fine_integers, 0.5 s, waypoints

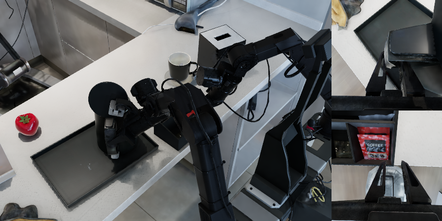R 314 7 97, 41 2 -91, 3 -100 -1, 26. L 406 346 128, 49 66 -57, 71 -68 -18, 19. Camera -207 745 972, 49 -51 -71, -72 -70 0
31368,679,9720,-30586,-355,-6555,2614,40587,34622,12847,-22591,-8300,-10576,1938

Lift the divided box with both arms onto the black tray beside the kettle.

31411,641,10030,-30513,-315,-6590,2625,40608,34762,12885,-22605,-8379,-10499,4048
